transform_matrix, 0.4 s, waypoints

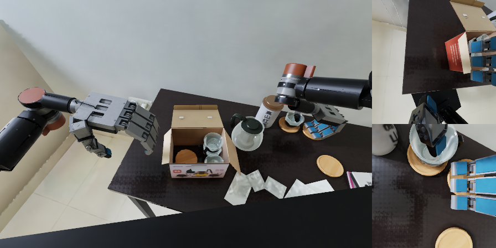R 556 -602 45, 6 28 -96, 56 78 27, 24, tips -99 -67 135, -94 -103 131, -67 -117 126, -43 -135 124. L 441 156 190, -2 0 -100, 21 -98 0, 97, tips -102 49 143, -130 164 143, -102 180 142, -69 190 140. Base. Head -8 52. Camera 129 -9 682, 61 -8 -79, -13 -99 0
right matrix: -0.823 0.564 0.065 0.556 0.557 0.780 0.284 -0.602 0.110 0.270 -0.957 0.045; gripper: 0.024; thumb: -0.099 -0.067 0.135; index: -0.094 -0.103 0.131; middle: -0.067 -0.117 0.126; ring: -0.043 -0.135 0.124
left matrix: 0.977 0.212 -0.017 0.441 0.212 -0.977 -0.004 0.156 -0.018 0.000 -1.000 0.190; gripper: 0.097; thumb: -0.102 0.049 0.143; index: -0.130 0.164 0.143; middle: -0.102 0.180 0.142; ring: -0.069 0.190 0.140
base: 0.000 0.000 0.000
head: -0.139 0.906

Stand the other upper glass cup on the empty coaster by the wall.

right matrix: -0.906 0.349 -0.238 0.538 0.293 0.925 0.242 -0.581 0.305 0.150 -0.941 0.138; gripper: 0.027; thumb: -0.100 -0.067 0.135; index: -0.093 -0.102 0.130; ring: -0.042 -0.135 0.123
left matrix: 0.977 0.212 -0.017 0.440 0.212 -0.977 -0.004 0.156 -0.018 0.000 -1.000 0.190; gripper: 0.100; thumb: -0.102 0.049 0.144; middle: -0.101 0.180 0.142; ring: -0.069 0.189 0.140
head: -0.137 0.904
